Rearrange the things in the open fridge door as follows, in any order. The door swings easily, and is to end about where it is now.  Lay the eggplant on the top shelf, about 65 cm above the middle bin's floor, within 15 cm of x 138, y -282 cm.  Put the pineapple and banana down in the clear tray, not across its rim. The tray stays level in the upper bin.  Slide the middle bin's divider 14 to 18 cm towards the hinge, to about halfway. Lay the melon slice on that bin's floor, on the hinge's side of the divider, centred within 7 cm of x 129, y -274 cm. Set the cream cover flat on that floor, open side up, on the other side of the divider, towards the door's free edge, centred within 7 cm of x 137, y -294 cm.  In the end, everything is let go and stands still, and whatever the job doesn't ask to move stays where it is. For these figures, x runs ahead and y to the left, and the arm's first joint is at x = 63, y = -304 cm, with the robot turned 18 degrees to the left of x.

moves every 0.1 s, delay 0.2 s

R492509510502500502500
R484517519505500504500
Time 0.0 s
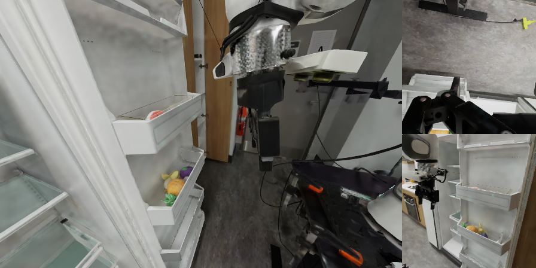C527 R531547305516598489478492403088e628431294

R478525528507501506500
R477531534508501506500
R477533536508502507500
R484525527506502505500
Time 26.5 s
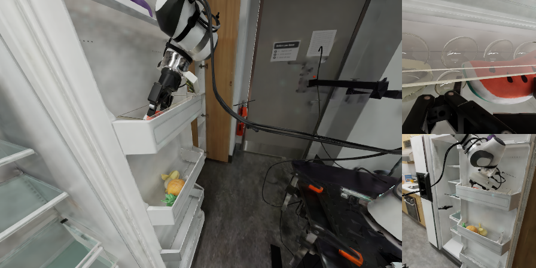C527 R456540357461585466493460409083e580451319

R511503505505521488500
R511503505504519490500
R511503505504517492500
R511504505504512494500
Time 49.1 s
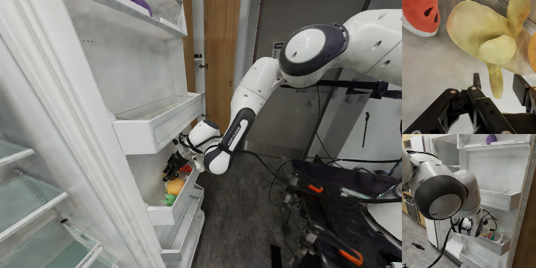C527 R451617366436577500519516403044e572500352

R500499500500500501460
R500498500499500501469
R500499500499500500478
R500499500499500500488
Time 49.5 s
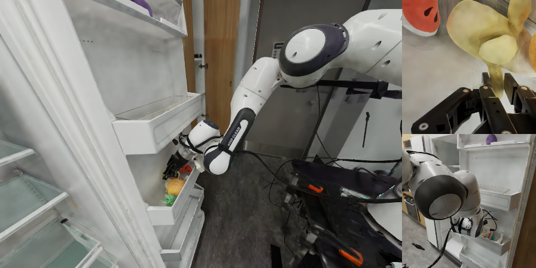C527 R450616366435576500519516403013e572500352

R500499500499500500494
hold
hold
hold
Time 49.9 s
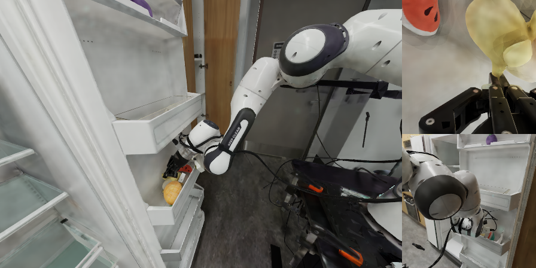C527 R451616366435576500519516403005e572500352

hold
R501502498
R501502498
R501502499
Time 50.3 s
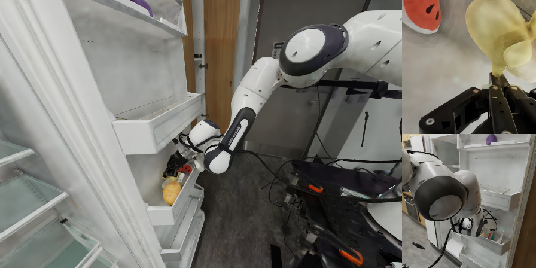C527 R450616366435576500519516403005e572500353

R502496507500503500496
R503490514499506501496
R505482521497510503496
R506475526495514504496
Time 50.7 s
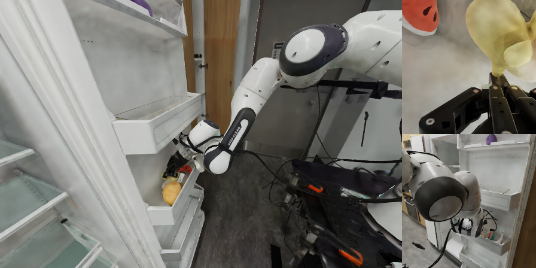C527 R451616366435576500518515403005e573500353

R510469527492517505496
R515466525490519505496
R520467521488520506496
R524469518486520506496
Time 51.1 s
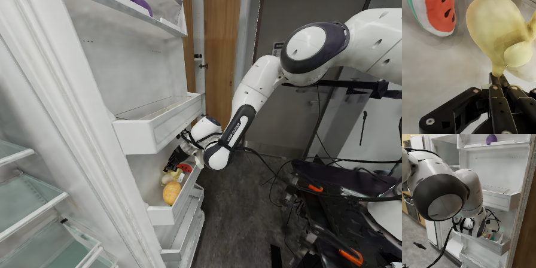C527 R451610374432573504503508400005e575497354

R525475515485520507496
R526479513484520507496
R523483512483520507496
R520486511483520507496
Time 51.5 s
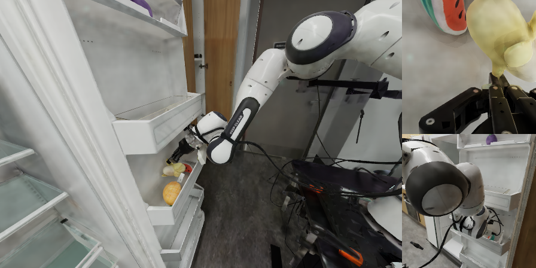C527 R456604380428569507484493402005e578493356

R515488511483521506496
R511491511484522505496
R509491509484522504496
R508490508484522503496
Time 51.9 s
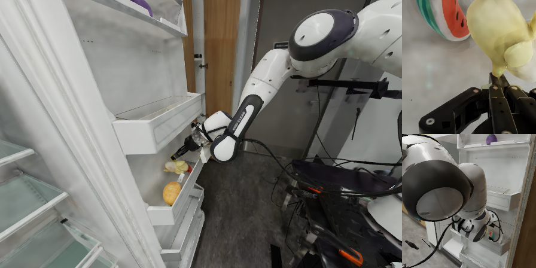C527 R460602384425566510466475409005e581492359

R511484503485520502496
R514477500487518501496
R514479498492513501496
R513483499496509500496
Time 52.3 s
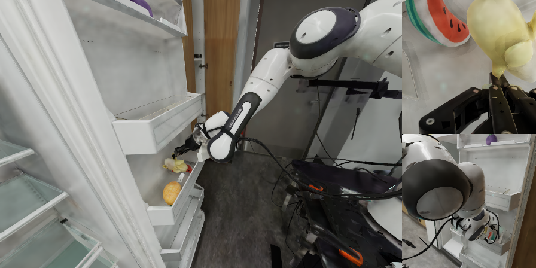C527 R461599385426565514450459424005e582490358

R511489500498506499496
R509493501499504499496e502487496
R508494502500503499496e501490497
R507494502
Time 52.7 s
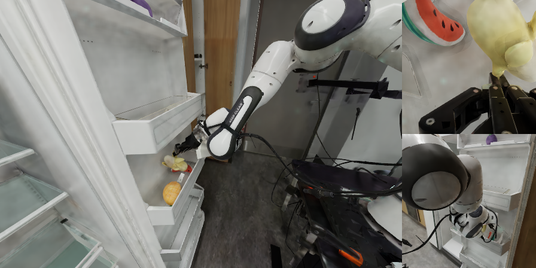C527 R462597385426566514447456427005e582486357

R507494502
R505495502
R503498501
hold
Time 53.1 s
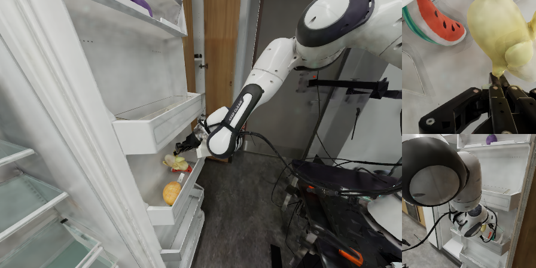C527 R463596385427566516446457428005e582485357

hold
hold
R499501502
R499501502
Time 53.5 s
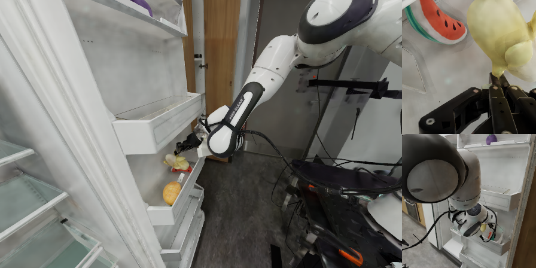C527 R464596385427566516446457428005e583483356

R499501502
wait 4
R514486493500501498496
R529472487501502495496
R542467481502501491496
R550466477503499488496
R554469476504497486496
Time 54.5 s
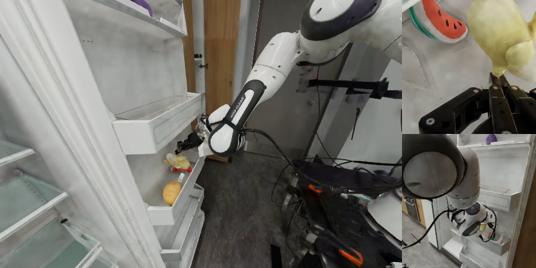C527 R469591383429568517444459428005e584476353

R546478480503498488496
R545483479505495484496
R544485478507493480496
R533483479509489477496
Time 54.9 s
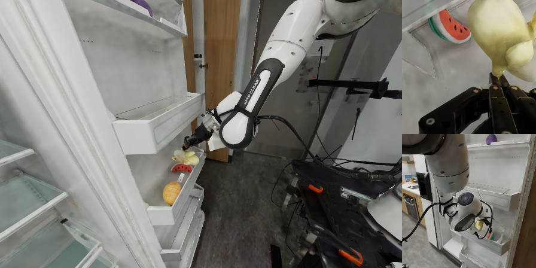C527 R480585378436574518442469424005e587462344

R521476481510487476496
R515470481509485476496
R514467481507484477496
R516461480506483478496
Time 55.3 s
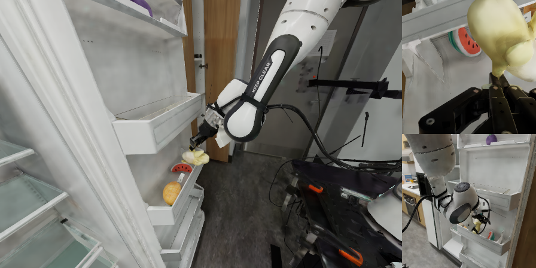C527 R486582374450584519447487416004e588452332

R518457480506482479496
R523448477508480482496
R526440474510479484496
R526433471512477489496
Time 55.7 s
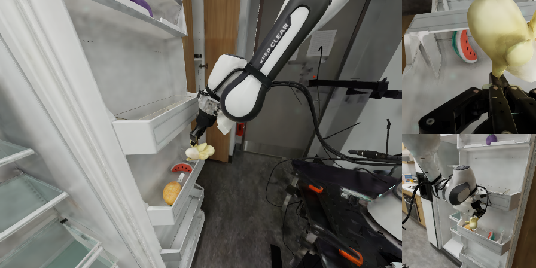C527 R489570368464592517461502408004e594443318

R525428469513477494496
R516425471512475499496
R508424472511474502496
R500425474509474504496
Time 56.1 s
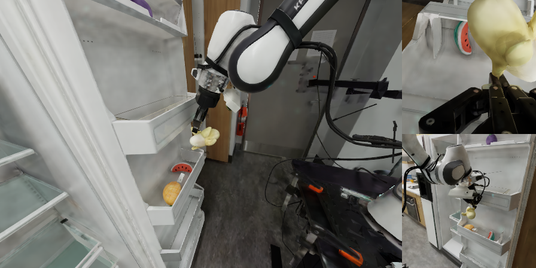C527 R492547361464591520486516402004e608435307

R494426475507474504496
R491430476507473505496
R489431478507473506496
R485434480507473507496
